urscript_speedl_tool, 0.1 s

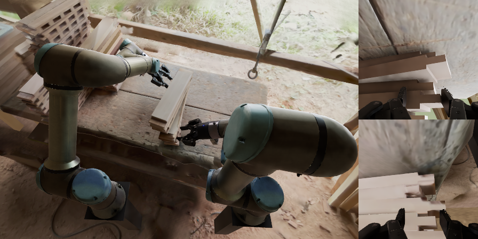R 15 848 494, -79 58 22, -27 0 -96, 56. L -44 848 825, 76 57 -31, 38 0 93, 55. Camera 939, 1 83 56, 100 -1 0

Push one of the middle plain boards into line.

speedl(in_tool([-0.013, 0.049, 0.004, 0.00, 0.00, 0.00]), a=5) # right
rq_move(94) # right
speedl(in_tool([-0.040, -0.012, 0.036, 0.18, 0.00, 0.15]), a=5) # left
rq_move(95) # left
